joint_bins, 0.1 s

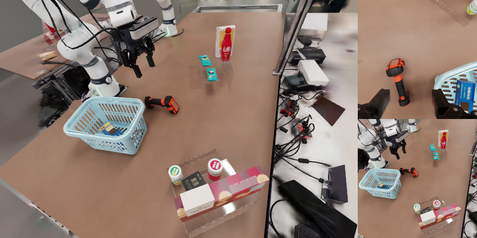R joints 11 -27 -20 -143 -12 126 8, 437 -83 300, 13 -4 -99, -14 -99 2, 64. Camera 841 -541 643, -36 56 -75, 91 41 -13

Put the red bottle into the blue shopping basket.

130 131 130 132 130 127 130 255
